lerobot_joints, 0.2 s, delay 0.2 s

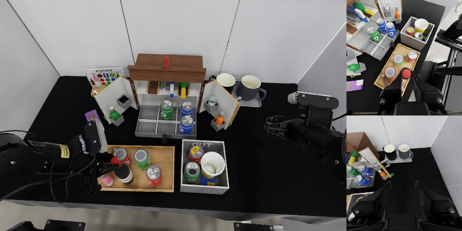R joints -5 57 -52 -2 45 3, 283 -340 235, 72 -7 -69, -12 -99 -2, 61. L joints -38 59 -49 -17 54 34, 181 113 185, 24 -51 -83, -89 -45 1, 18. Camera 21 -49 638, 57 1 -82, 2 -100 0
{"right_j1.pos": -5.3, "right_j2.pos": 56.8, "right_j3.pos": -51.9, "right_j4.pos": -2.2, "right_j5.pos": 44.9, "right_j6.pos": 3.1, "right_grip.pos": 62, "left_j1.pos": -37.7, "left_j2.pos": 58.9, "left_j3.pos": -49.0, "left_j4.pos": -17.2, "left_j5.pos": 53.5, "left_j6.pos": 33.8, "left_grip.pos": 18}

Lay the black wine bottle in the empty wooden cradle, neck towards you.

{"right_j1.pos": -5.3, "right_j2.pos": 56.8, "right_j3.pos": -51.9, "right_j4.pos": -2.2, "right_j5.pos": 44.9, "right_j6.pos": 3.1, "right_grip.pos": 62, "left_j1.pos": -37.8, "left_j2.pos": 57.9, "left_j3.pos": -49.0, "left_j4.pos": -16.6, "left_j5.pos": 53.7, "left_j6.pos": 33.6, "left_grip.pos": 5}
